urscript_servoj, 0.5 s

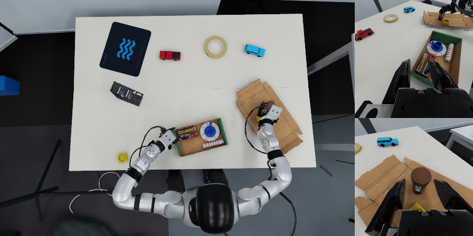R joints -40 -64 45 19 91 3 -31, 393 -337 58, 79 -34 -51, -40 -92 -1, 58. L joints -42 94 -53 -28 -74 8 -10, 280 113 119, 53 -66 -53, -78 -63 0, 36. Camera 224 109 1222, 11 0 -99, -4 -100 0
servoj([-0.6968, -1.1175, 0.7880, 0.3332, 1.5924, 0.0587, -0.5463]) # right
rq_move(68) # right
servoj([-0.7287, 1.6365, -0.9314, -0.4837, -1.2875, 0.1319, -0.1750]) # left
rq_move(141) # left

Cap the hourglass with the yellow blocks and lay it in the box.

rq_move(255) # right
rq_move(144) # left
